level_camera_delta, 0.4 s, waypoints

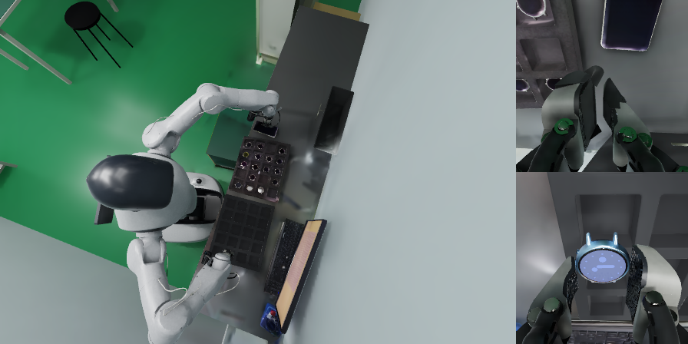R -175 1276 -201, -1 100 0, 23 0 97, 39. L 61 1197 594, 0 100 0, 25 0 97, 0. Camera 1373, 0 97 23, 100 0 0

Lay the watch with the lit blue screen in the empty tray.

R502510504500500500489 L500500500500500500500
